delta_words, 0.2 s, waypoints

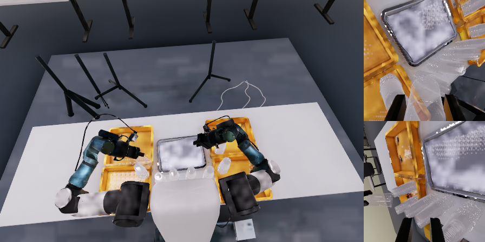R 66 1064 484, -75 66 2, 65 75 -10, 21. L -274 1031 410, 55 83 12, 80 -48 -37, 47. Camera 1334, -2 85 52, 100 2 0

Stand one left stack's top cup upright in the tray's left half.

R left 12 down 2 away 2 cw 1 tipleft 4 close 1 L right 3 down 1 away 6 tipnear 2 ccw 4 tipright 5 close 4
